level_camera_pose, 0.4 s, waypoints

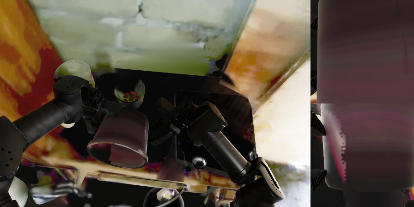R -20 890 336, -71 69 -14, 7 27 96, 60. L -243 880 375, -2 99 -14, -29 -14 -94, 58. Camera 995, 0 88 48, 100 0 0
R495722334429569486507527596060 L439720344498599486471486406058

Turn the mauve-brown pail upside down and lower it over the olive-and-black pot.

R493719333428568485505526596058 L442717343501599486468487406059
